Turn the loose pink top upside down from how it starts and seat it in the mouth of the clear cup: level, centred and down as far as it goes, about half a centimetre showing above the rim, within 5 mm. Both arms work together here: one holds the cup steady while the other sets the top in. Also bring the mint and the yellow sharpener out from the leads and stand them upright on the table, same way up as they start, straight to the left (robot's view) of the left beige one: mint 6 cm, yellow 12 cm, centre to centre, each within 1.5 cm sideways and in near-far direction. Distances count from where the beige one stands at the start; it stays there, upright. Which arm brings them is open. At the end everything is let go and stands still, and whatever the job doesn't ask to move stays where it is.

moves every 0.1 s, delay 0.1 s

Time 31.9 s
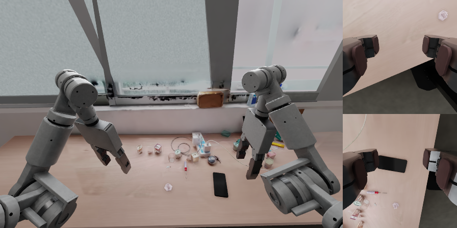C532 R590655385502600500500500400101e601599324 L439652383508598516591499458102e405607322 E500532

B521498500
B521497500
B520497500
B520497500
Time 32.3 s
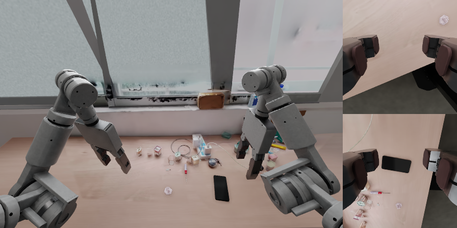C532 R587656379502600500500500400101e597600318 L437653378508598515590499457102e402608317 E500532

B520497500
B520497500
B520497500
B520498500
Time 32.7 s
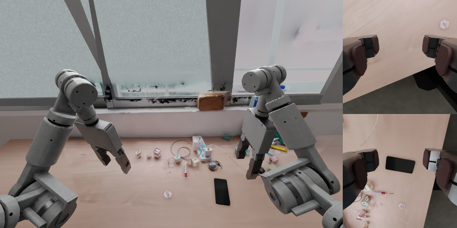C533 R588655380502600500501500400101e598598320 L437651378508598516591499458102e403607317 E500532

B520498500
B520498500
B520497500
B520497500
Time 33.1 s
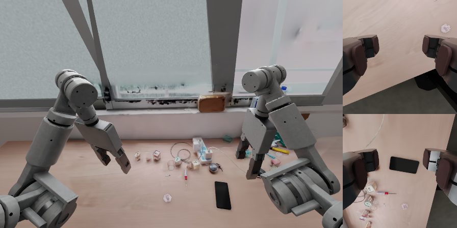C532 R588655384502600500500500400101e598598324 L437651382508598516591499458102e403607321 E500532

B520497500
B520497500
B520497500
B520497500
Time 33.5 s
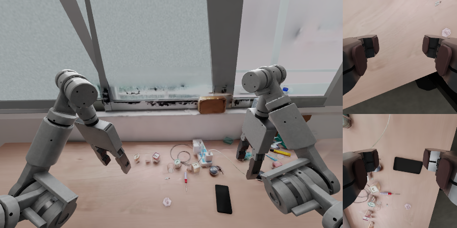C532 R587657381502600500500500400101e598601321 L436654379508598516591499458102e402609318 E500532

B520498500
B520498500
B520498500
B521497500
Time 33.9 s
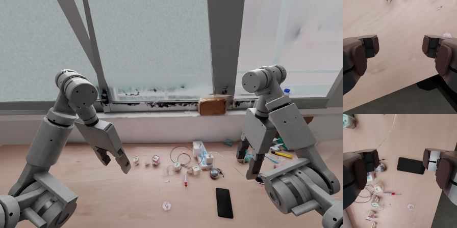C532 R587653385502600500501500400101e598596325 L436649382508598516591499458102e402605321 E500532

B521497500
B521497500
B520497500
B520497500
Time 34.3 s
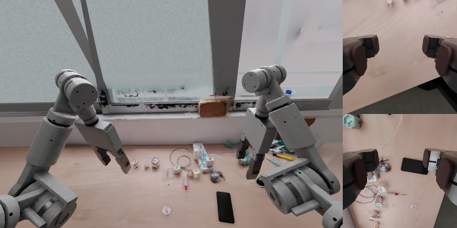C531 R585652379502600500499500400101e594595318 L434648379508598515590499457102e399604318 E500532

B520497500
B520498500
B520498500
B520498500
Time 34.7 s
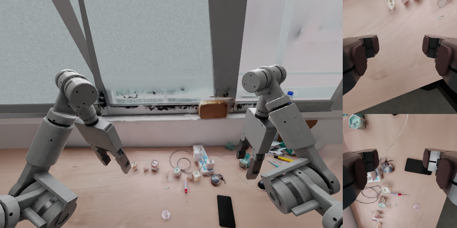C532 R586656386502600500502500400101e598599326 L435652382508598516591499459102e402608320 E500532

B520497500
B520497500
B520497500
B520497500
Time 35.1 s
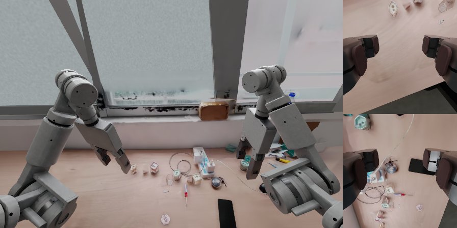C532 R587653382502600500501500400101e598596321 L436649379508598516591499458102e402605318 E500532

B520497500
B520497500
B520498500
B520498500
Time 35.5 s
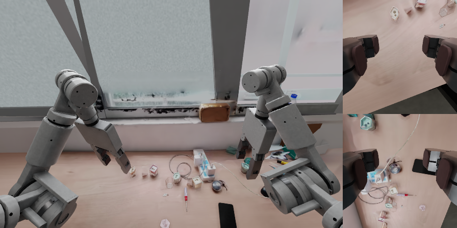C532 R588654384502600500502500400101e600597324 L437650379508598516591499459102e404606318 E500532

B520498500
B520497500
B520497500
B520497500
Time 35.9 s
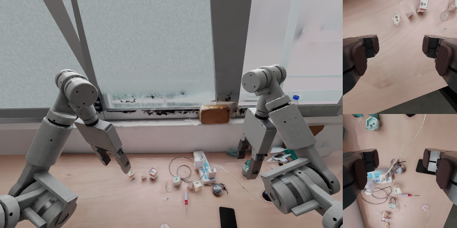C532 R586655382502600500500500400101e597598321 L436651380508598516591499458102e401607319 E500532

B520497500
B520497500
B521497500
B521498500
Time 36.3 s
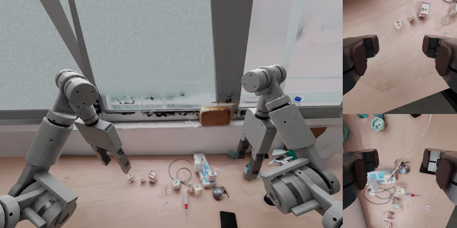C532 R586655381502600500501500400101e596598320 L435651379508598516591499458102e401607317 E500532

B521498500
B520498500
B520497500
B520497500
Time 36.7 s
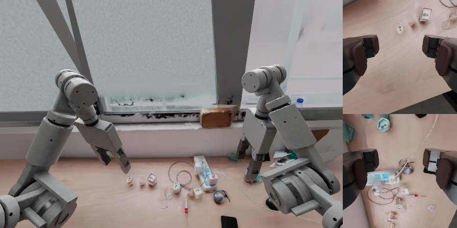C532 R588655382502600500501500400101e599599322 L437652380508598516591499458102e403607318 E500532

B520497500
B515498500
B510498500
B506498500
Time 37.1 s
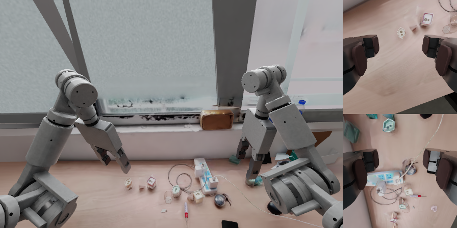C532 R589654383502600500501500400101e600598322 L438651380508598516591499458102e404606318 E500532

hold
hold
hold
hold
E500631
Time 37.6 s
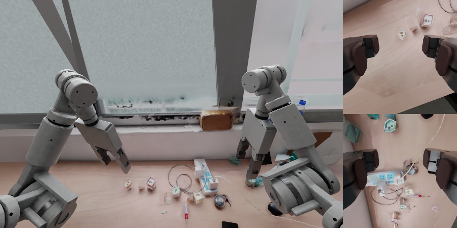C532 R589654382502600500501500400101e600598321 L438651379508598516591499458102e404606318 E500535

E500631
E500589
E500526
hold
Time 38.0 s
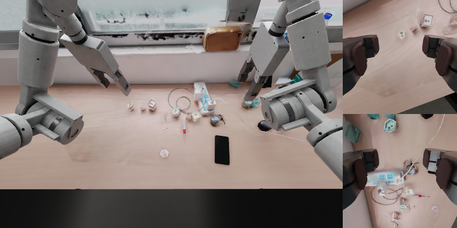C558 R588648376502600500499500400101e597591316 L437644377508598515590499456102e402600316 E500558

hold
L508500501500502500500e503497501
L530504505500508500500e508495502
L557510507501515499500e514492503
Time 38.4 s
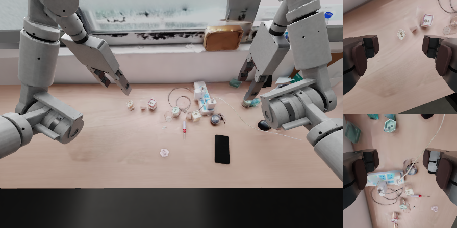C558 R588648377502600500499500400101e597591316 L441646377509598515588499452102e404599316 E500558

L582516506502520498500e520491503
L599522500502523498500e526488503
L607526492502525498500e530486502
L608530485502525498500e532485501
